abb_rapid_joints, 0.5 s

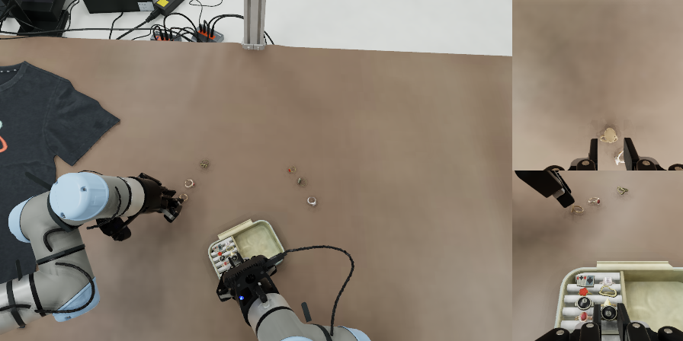R joints 7 -59 89 -45 56 48, 338 -1 45, 62 35 -71, 49 -87 0, 18. L joints -32 -116 -87 -133 -98 152, 483 156 38, 30 -30 -91, 72 70 0, 27. Camera 211 -28 844, 40 -1 -92, 3 -100 3
T_ROB_R: MoveAbsJ [6.8,-59.2,88.8,-45.0,56.0,47.9], vmax, fine, tool0;
T_ROB_R: g_MoveTo 17.8;
T_ROB_L: MoveAbsJ [-32.3,-116.0,-87.0,-132.8,-98.2,152.3], vmax, fine, tool0;
T_ROB_L: g_MoveTo 26.7;

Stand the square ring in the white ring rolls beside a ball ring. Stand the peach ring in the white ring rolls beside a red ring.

T_ROB_R: MoveAbsJ [6.9,-59.4,88.9,-44.6,56.3,47.3], vmax, fine, tool0;
T_ROB_R: g_MoveTo 32.8;
T_ROB_L: g_MoveTo 26.0;
